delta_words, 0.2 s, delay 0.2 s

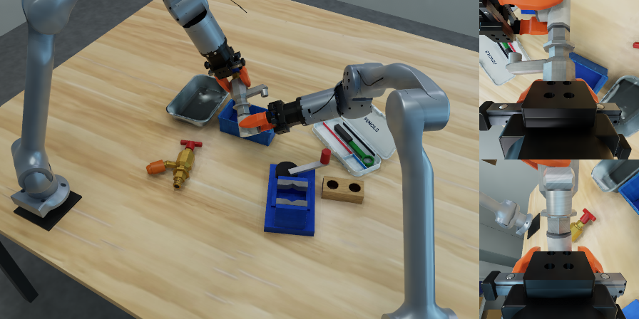R 20 712 760, -91 41 8, 38 74 55, 48. L -3 661 842, 42 91 7, -91 41 8, 40. Camera 863, 0 74 68, 100 0 0

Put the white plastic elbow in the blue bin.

R left 5 down 4 near 1 tipnear 1 close 48 L right 0 tipaway 0 close 40
